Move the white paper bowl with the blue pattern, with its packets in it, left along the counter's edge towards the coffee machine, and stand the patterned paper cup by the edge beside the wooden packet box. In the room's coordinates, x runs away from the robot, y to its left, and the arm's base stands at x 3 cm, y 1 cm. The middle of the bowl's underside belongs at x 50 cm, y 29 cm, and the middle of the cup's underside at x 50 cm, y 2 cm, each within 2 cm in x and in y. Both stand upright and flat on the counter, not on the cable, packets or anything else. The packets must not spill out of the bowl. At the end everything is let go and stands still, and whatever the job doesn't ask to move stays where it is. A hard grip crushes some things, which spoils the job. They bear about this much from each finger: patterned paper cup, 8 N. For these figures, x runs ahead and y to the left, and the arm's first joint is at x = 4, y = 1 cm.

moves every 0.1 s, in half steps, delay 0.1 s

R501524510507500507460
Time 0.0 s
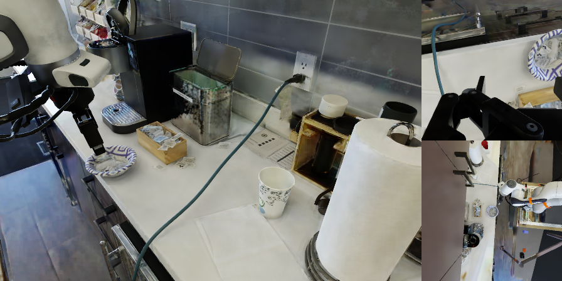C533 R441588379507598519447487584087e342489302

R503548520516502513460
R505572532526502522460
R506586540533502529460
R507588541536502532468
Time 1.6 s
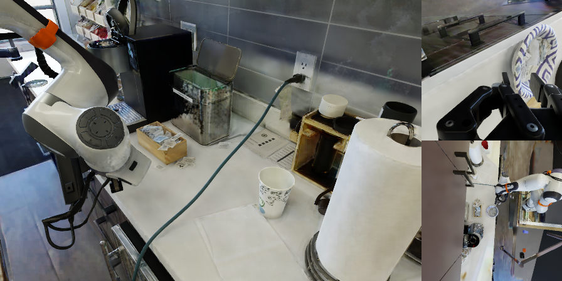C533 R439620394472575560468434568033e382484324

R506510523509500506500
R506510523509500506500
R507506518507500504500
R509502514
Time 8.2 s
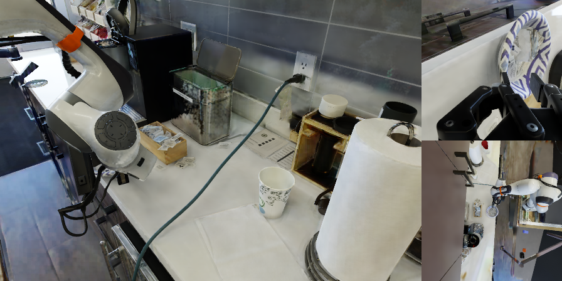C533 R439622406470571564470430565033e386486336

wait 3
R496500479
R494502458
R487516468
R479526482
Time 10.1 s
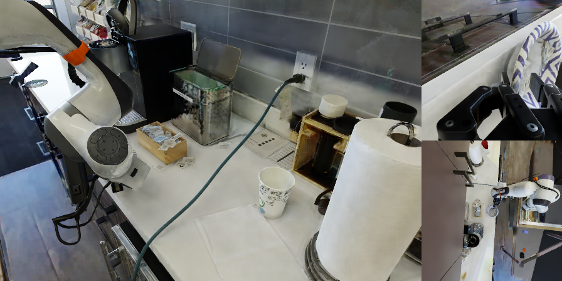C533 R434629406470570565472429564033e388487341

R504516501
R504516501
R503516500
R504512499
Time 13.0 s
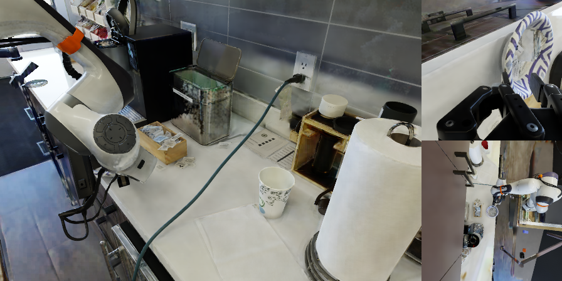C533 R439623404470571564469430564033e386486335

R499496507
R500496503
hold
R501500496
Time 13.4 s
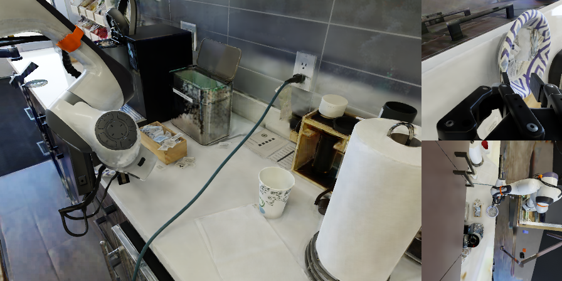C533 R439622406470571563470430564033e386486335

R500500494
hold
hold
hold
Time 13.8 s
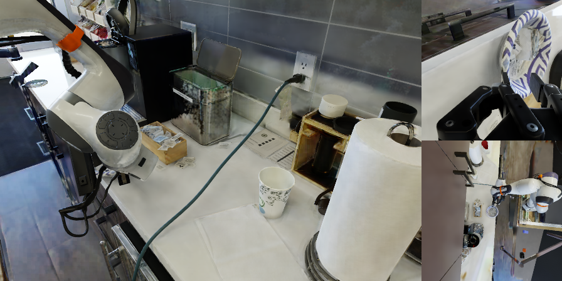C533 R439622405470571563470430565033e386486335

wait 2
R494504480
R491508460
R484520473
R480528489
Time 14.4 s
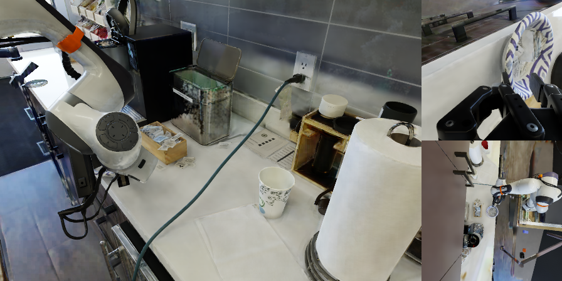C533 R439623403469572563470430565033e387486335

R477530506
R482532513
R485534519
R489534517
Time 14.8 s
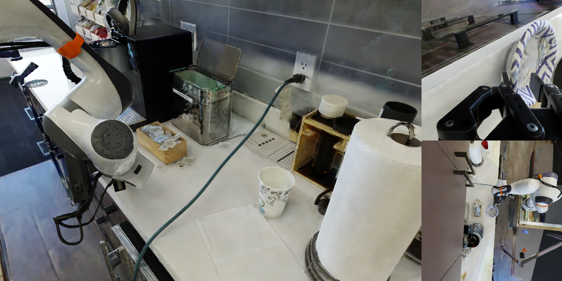C533 R436625403469571563471430565033e387486336

R492532517
R496530516
R499528516
R500526517
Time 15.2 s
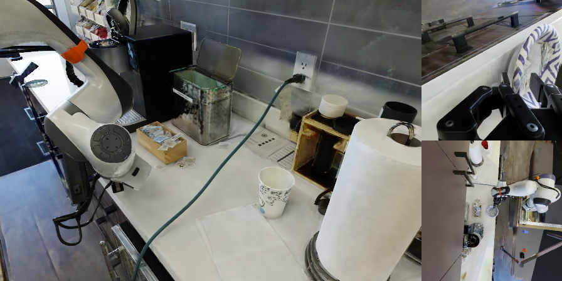C533 R434628405468571563471429565033e388487339

R504522513
R506518511
R509516508
R510512507
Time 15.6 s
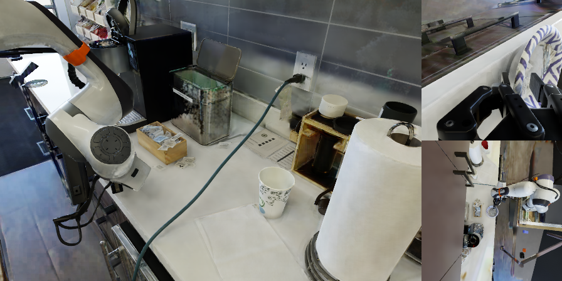C533 R433630406468571563471429565033e388487341

R510512507
R509512506
R507512504
R507512501
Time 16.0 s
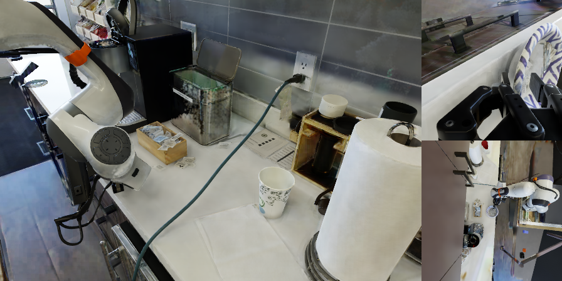C533 R434630407468570564471429564033e389488342

R507508499
R506502497
R503498497
R503498497
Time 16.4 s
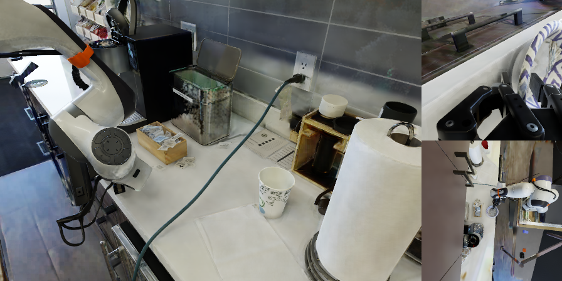C533 R434632407469571563470430565033e389488344

hold
hold
hold
R497498500
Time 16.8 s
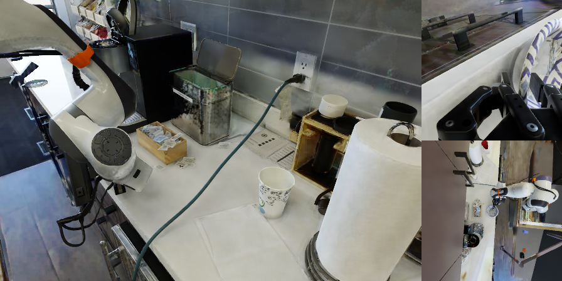C533 R435632407470571563470430565033e389488343

R497498500
R496498501
R496498501
R504482487
R510468473
R519446457
R525426449
R518434467
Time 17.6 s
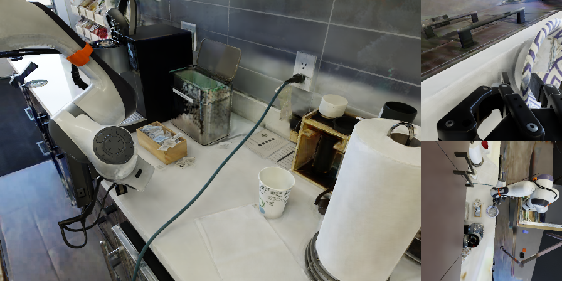C533 R437629403470572562468431565033e389488341

R504448487504504504500
R490468504503502506500
R483484509501500507500
R485490513499498507500
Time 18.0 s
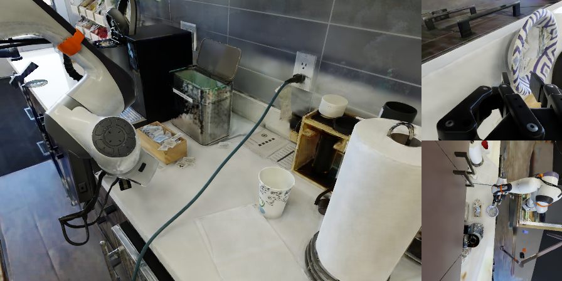C533 R441623402472572564468430564033e387486334

R485490516499498507500
R486490514500498506500
R490490510
R492492509
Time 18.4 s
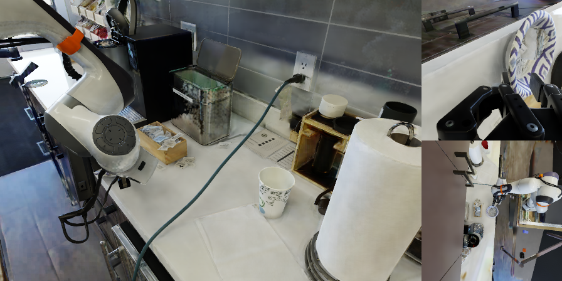C533 R440623403471572564468430564033e386486335

R493492507
R493492507
R494492506
R497494503
R499496499
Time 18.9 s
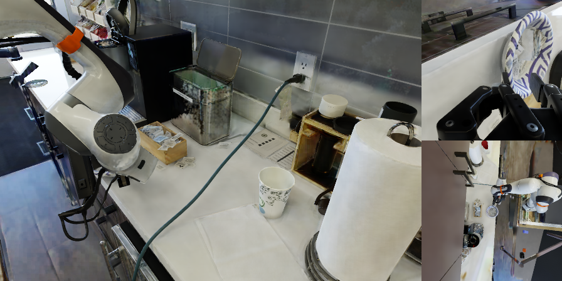C533 R440622404470571564469430564033e386486335

R499496496
R499498496
hold
hold
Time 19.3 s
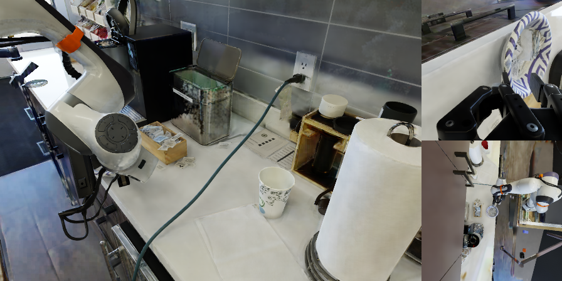C533 R440622404470571564470429564033e386486334

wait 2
R491508486
R484516473
R479528485
R477534497
R480536511
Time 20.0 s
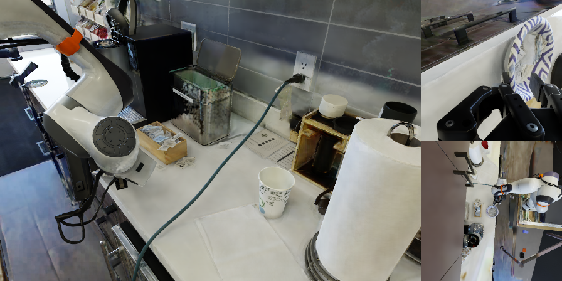C533 R438623402469571563471429564033e386486334

R486538517
R492536514
R494538511
R499536510
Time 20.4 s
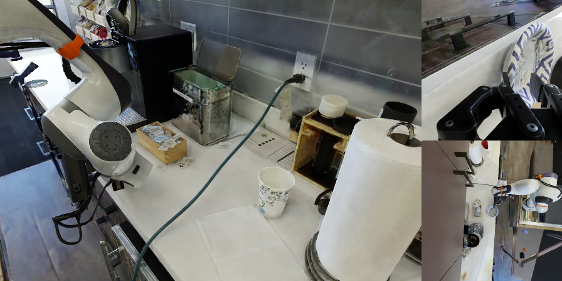C533 R435625404468570564471428564033e387486336

R502536513
R500536514
R502536516
R504534513
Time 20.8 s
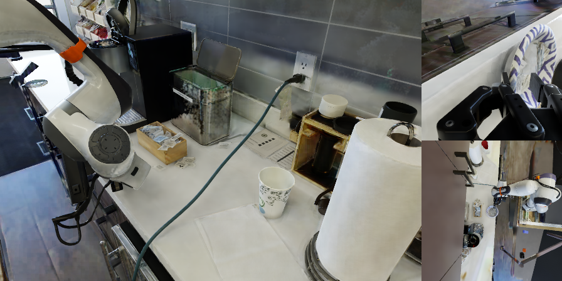C533 R434627405468570564471428563033e387487338

R507530510
R511528508497502494500
R513524507497502494500
R513524504497502494500
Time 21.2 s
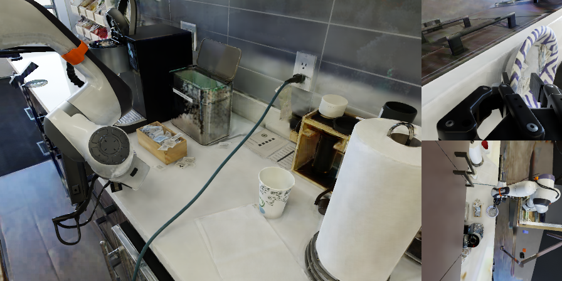C533 R433628406468569564471428563033e388487340

R513522504497500494500
R513522504497500494500
R511522503
R508516500
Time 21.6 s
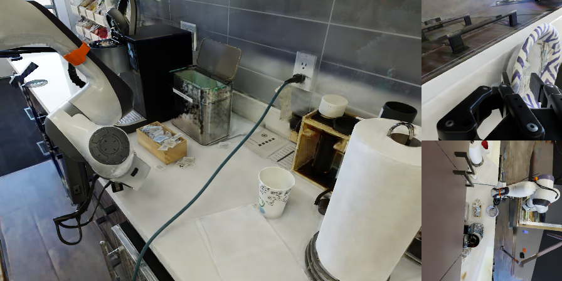C533 R433629407469570564471429564033e388487341

R507510499
R504502499
R501498499
R500496497
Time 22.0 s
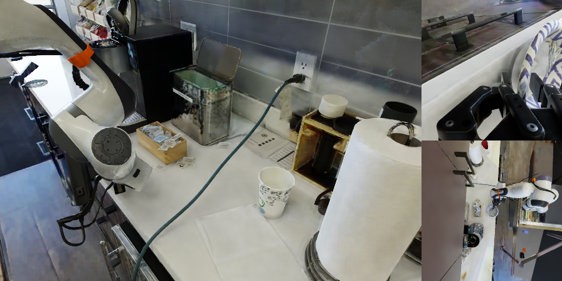C533 R434632407469571563470430564033e389488344

R500496497
R500496497
R499496499
R497496500
R497496500
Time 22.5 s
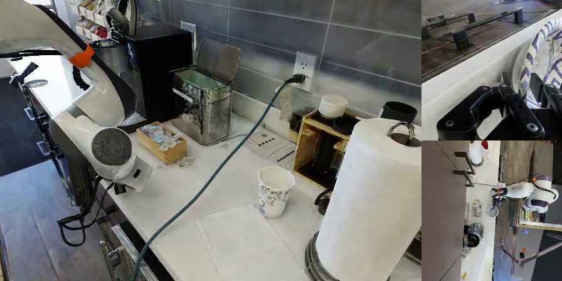C533 R435632407470571563470430565033e389488343

R497496500
R497496500
R503482486
R510468473
R517446457
R524428447
R514436466
R501450487504504504500
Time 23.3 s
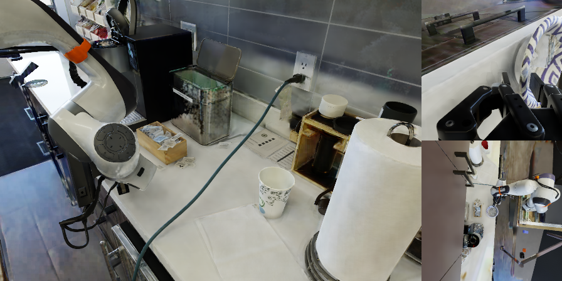C533 R439627402471572562468431565033e388487338

R489470506503502506500
R485484513500500506500
R485492516499498507500
R486492517499498507500
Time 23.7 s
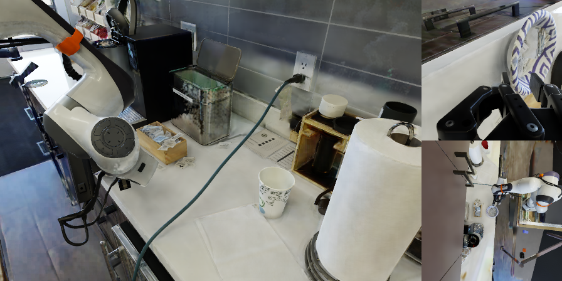C533 R441623402472571564468430564033e386485334

R489492514499500507500
R492492511497500506500
R493492510
R494494509
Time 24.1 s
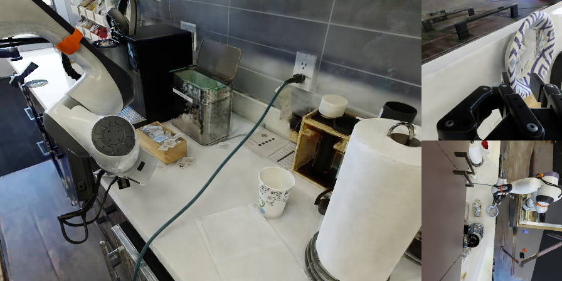C533 R440623402471571564469430564033e386485334

R494494509
R493494507
R494494506
R497494503
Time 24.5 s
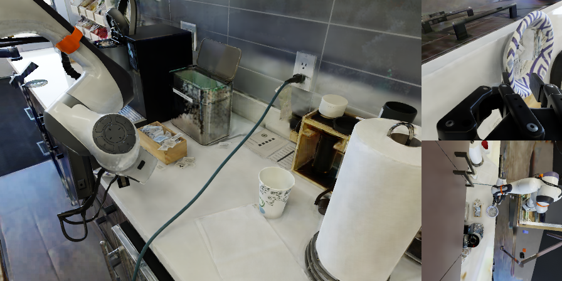C533 R440622403471571564469430565033e386485334

R499496499
R500496497
hold
hold
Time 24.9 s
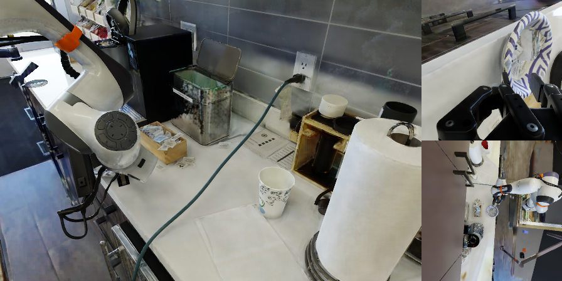C533 R440622404470572563470430565033e386485334

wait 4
R489518500
R482530499
R476542499
R480540500
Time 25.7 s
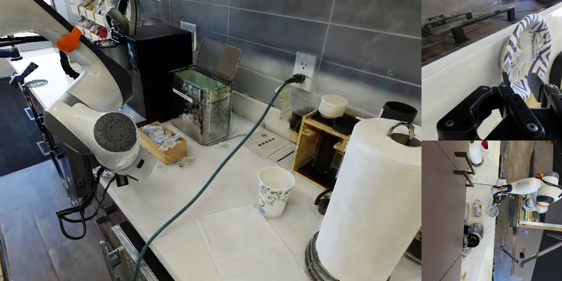C533 R438622404469571563470430565033e386485334

R487542504
R492540509
R496538513
R496538513
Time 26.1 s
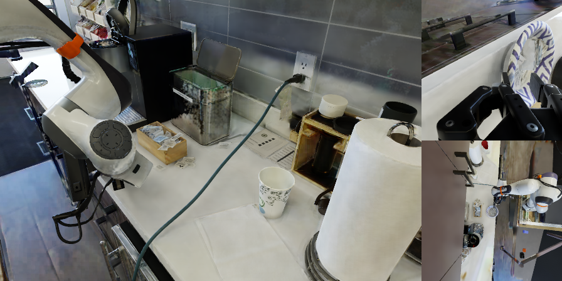C533 R435625404469570564471429564033e387486336

R497538514
R500538514
R502536513
R504532510
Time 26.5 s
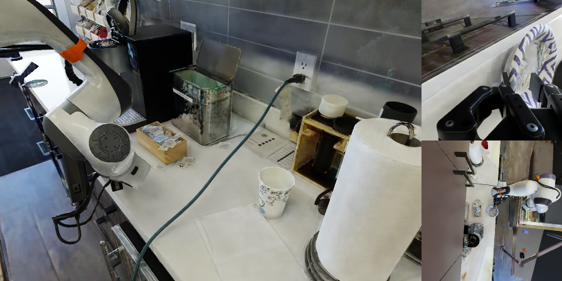C533 R433627406468570564471429564033e388487339

R510528507
R511524506
R514522506
R513522504
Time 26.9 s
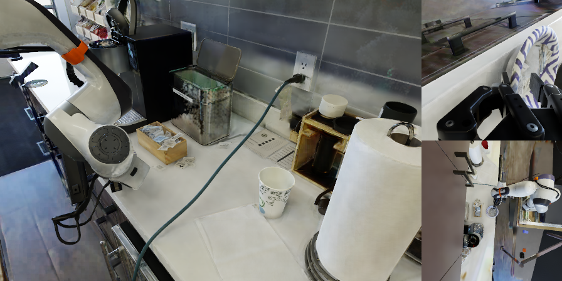C533 R433629406468570564471429564033e388487340

R513522504
R511520503
R508516500
R506508500
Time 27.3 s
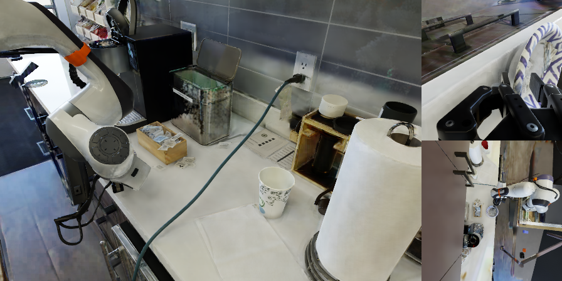C533 R434631407469571564470429564033e389488342

R504502499
R503498500
R501496499
R500496497
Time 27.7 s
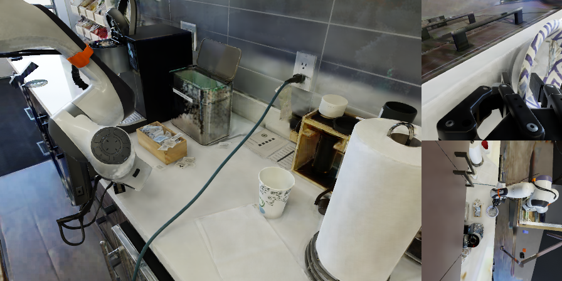C533 R434632407470572563470430565033e389488343

R500496497
hold
R497496500
R497496500
R497496500
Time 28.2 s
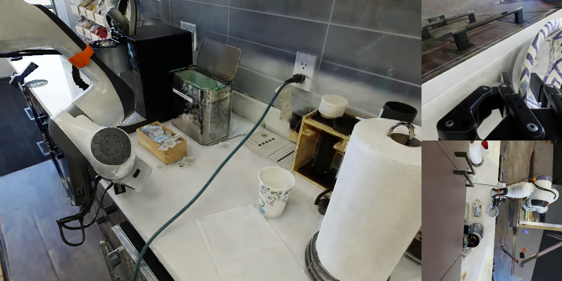C533 R435632407470572563470430565033e389488343

R497496500
R497496500501500501467
R497496500501500501467
R497496500501500501470
R497496500501500501480
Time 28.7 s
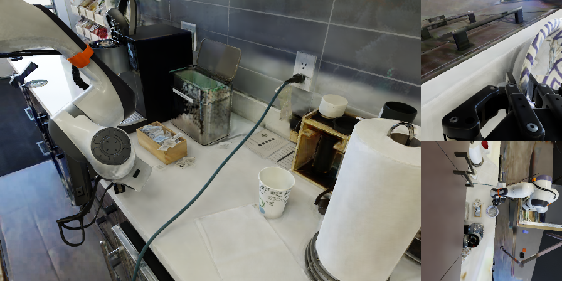C533 R435632407470572563470430565017e389488343

R497498500501500501487
R497498500501500501488
R497498500501500501488
hold
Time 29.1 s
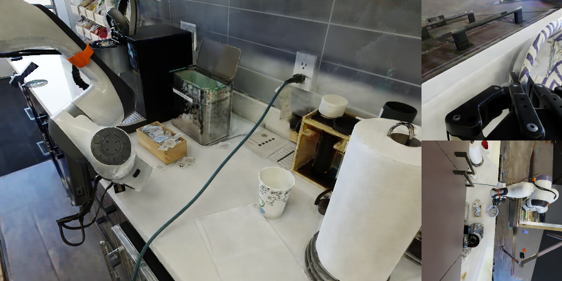C533 R435631407470571563470430565013e389488343

hold
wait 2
R499478499
R499456499
R499456499
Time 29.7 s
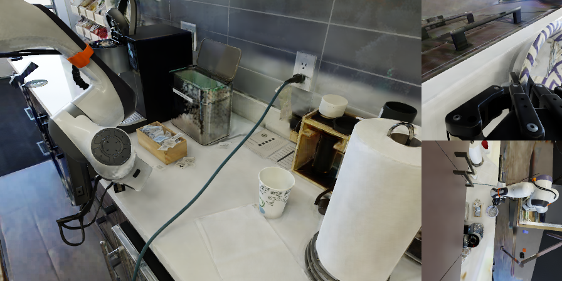C533 R435631407470571564470429564013e389488342

R497464497
R497478494
R497492492
R499500490
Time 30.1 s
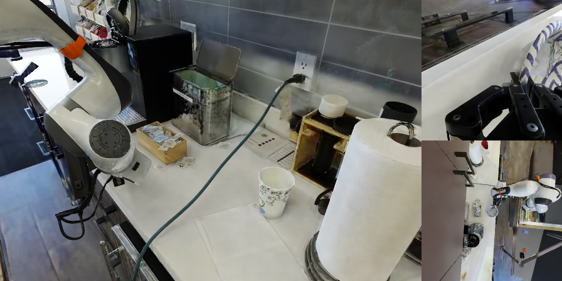C533 R434626408469570565470428563013e387486338

R500502492
R501500493
R503498497
hold
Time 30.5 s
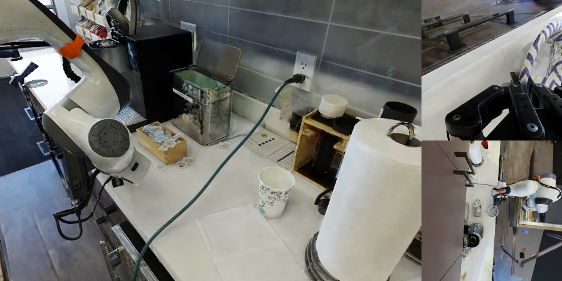C533 R434626407469571564470429564013e387486338

hold
hold
hold
hold
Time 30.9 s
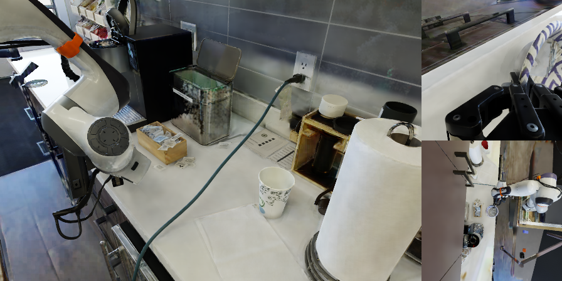C533 R435625407470571564471429564013e386486337

hold
hold
hold
hold
hold
